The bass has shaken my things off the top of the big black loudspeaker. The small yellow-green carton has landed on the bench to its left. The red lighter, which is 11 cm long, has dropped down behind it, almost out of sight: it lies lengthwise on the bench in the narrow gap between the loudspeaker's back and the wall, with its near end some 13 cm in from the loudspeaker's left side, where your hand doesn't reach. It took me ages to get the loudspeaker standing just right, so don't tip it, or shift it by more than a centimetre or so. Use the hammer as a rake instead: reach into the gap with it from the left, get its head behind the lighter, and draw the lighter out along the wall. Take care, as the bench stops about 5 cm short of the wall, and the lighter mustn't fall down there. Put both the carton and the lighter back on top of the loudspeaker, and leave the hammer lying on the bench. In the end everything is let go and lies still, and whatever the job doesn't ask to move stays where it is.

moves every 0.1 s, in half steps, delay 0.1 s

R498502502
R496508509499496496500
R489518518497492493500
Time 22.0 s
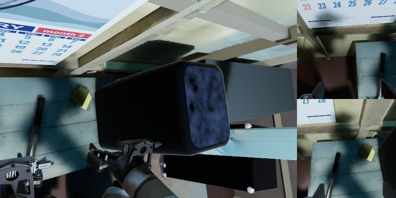C549 R587657244496588548600499510087 L519655238495588548599500511088

R484530532494486489500
R478546545491480485500
R475560560488474482500
R473576574486468478500
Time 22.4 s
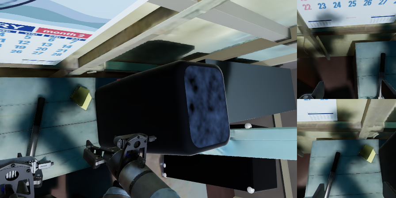C549 R585660247497589546599495515087 L519655238495588548599500511088

R474592586483462475500
R480608597481456473500
R486626607479452474500
R495640615477450476500
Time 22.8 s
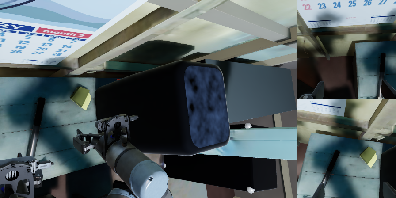C549 R582670257500592540594487530087 L519655238495588548599500511088

R506656619477446478500
R519668621476444480500
R533678618476444482500
R546686613477442484500
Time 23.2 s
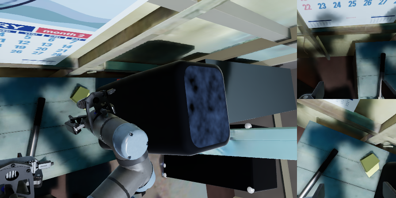C549 R582690273501595530582482554087 L519655238495588548599500511088

R557692605477444488500
R567694597478444490500
R573692586478446494500
R577686573479448496500
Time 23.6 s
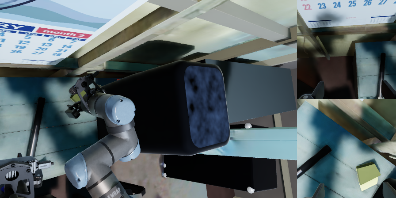C549 R588710285501598522568484571087 L519655238495588548599500511088

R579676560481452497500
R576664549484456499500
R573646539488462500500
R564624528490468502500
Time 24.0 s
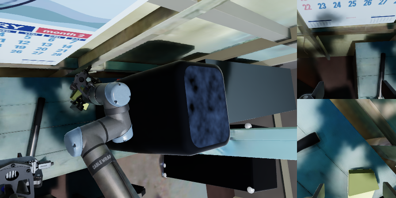C549 R597731293498599514552489585087 L519655238495588548599500511088

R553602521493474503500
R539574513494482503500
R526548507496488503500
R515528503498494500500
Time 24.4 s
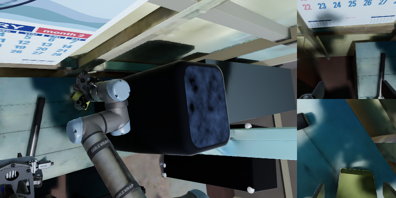C549 R604745296496599510541493591087 L519655238495588548599500511088

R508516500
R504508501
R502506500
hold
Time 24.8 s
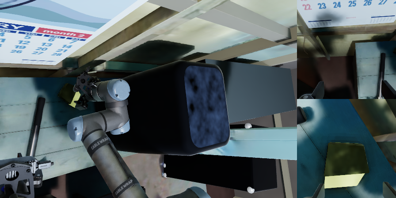C549 R605746296496599509540493591087 L519655238495588548599500511088

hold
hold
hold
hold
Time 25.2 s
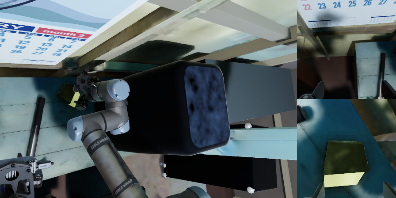C549 R605747296496599509540493591087 L519655238495588548599500511088

hold
R489498504501498506500
R477498508502498510500
R465500511505498515500
R458500514505498517500
R452500515506496519500
R452502513506496519500
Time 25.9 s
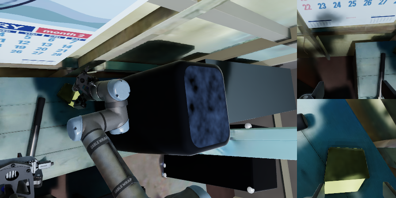C549 R602747297491599511539494592087 L519655238495588548599500511088

R454500513506496519500
R456504513505498517500
R458508512505498517500
R461510511505498515500
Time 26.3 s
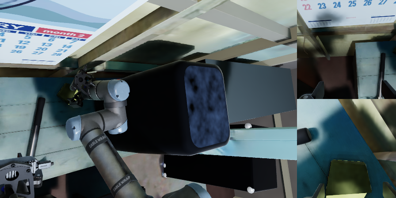C549 R596747299483598513538495592087 L519655238495588548599500511088

R465512511505498513500
R475516507504498509500
R483520505501498508500
R488522502
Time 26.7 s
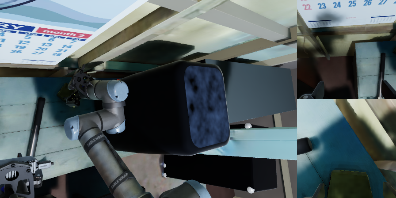C549 R592748300477596515538495592087 L519655238495588548599500511088

R494522501
R496520501
R498520500
R498518500
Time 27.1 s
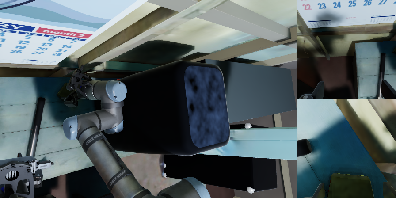C549 R591751300476596515538496593087 L519655238495588548599500511088

R498516500
R500516500
R500514500
R500512500
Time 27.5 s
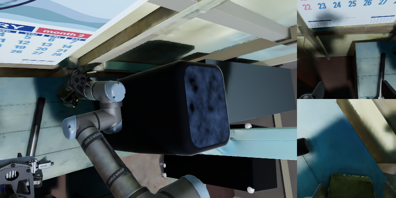C549 R591753300475596514538496593087 L519655238495588548599500511088

R500512500
R498510500
R498510500
R498508500
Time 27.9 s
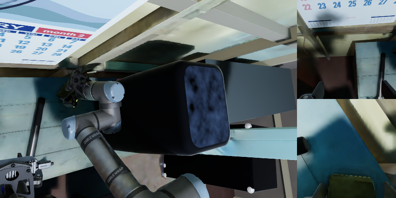C549 R591755300475596514538496593087 L519655238495588548599500511088

R498508500
R498508500
R500508500
R500508498
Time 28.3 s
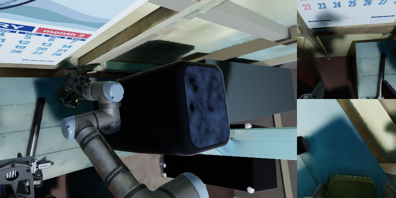C549 R591756300475596514538496593087 L519655238495588548599500511088

R500508498
R500508498
R498508500
R498506500
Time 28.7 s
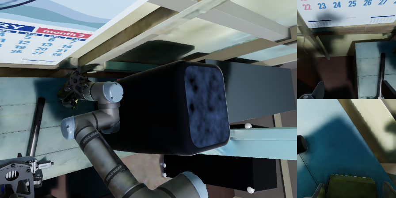C549 R591757300475596514538496593087 L519655238495588548599500511088

R498504500500500500460
R498502500500500500460
R498502500500500500460
hold
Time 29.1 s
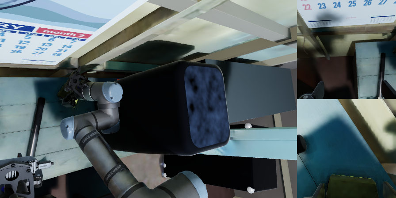C549 R591757300475596514538496593081 L519655238495588548599500511088

R500500500500500500460
R500500500500500500460
R500500500500500500460
hold
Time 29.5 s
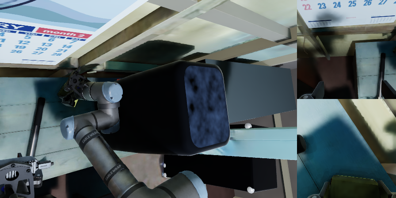C549 R591758300475596514538496593074 L519655238495588548599500511088

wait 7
R498486498
R497472496
R497434494500504500490
R499396494500508500490
R506360497500520500490
R512334498500530500490
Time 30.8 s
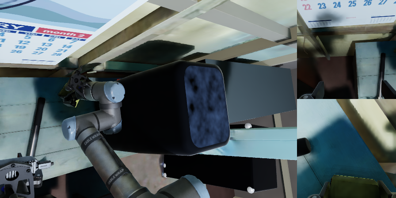C549 R591752299476596514539496592074 L519655238495588548599500511088

R520318498498540500490
R516356499498534500490
R520350500498540500490
R524346499498544500490
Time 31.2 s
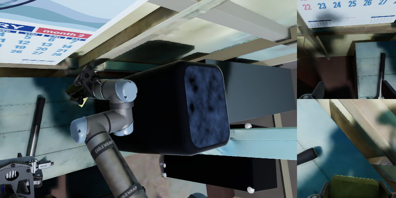C549 R593733299478596517551497586074 L519655238495588548599500511088

R529330501498550500490
R531316500498556500490
R524354499498544500490
R526350499498546500490
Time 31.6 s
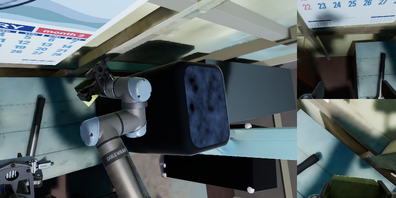C549 R596711299482596520569498572074 L519655238495588548599500511088

R526344499498546500490
R529330501498550500490
R533316500496556501490
R524354499498544500490
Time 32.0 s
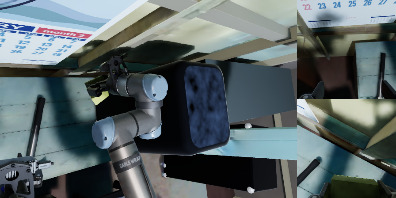C549 R599696300486597521580499559074 L519655238495588548599500511088

R526350497498544500490
R528346497498546500490
R530330498498552500490
R530324498496554501490
